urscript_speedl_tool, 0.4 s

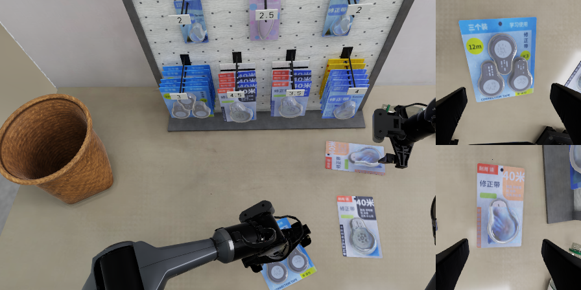R 363 823 432, -22 96 19, 17 -16 97, 88. L 59 825 161, 17 98 7, 90 -18 41, 99. Camera 927, -9 87 48, 99 11 0

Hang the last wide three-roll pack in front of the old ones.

speedl(in_tool([-0.011, -0.004, 0.045, 0.08, 0.02, 0.03]), a=5) # right
rq_move(32) # right
speedl(in_tool([0.000, 0.002, 0.049, 0.09, 0.00, 0.00]), a=5) # left
rq_move(0) # left
